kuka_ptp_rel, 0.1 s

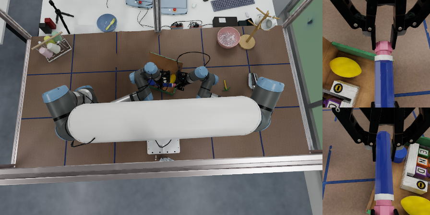R joints 34 -71 110 -57 119 -6, 379 -120 172, 4 50 -87, 100 -9 0, 28. L joints -30 -136 -99 -93 -116 21, 390 -15 173, -2 -25 -97, -100 10 0, 30. Camera -148 13 1628, 24 0 -97, -5 -100 -1

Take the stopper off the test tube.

R: PTP_REL {A1 0.30, A2 -0.91, A3 0.31, A4 0.55, A5 0.27, A6 -0.11}
R: GRIP(0.3)
L: GRIP(0.0)
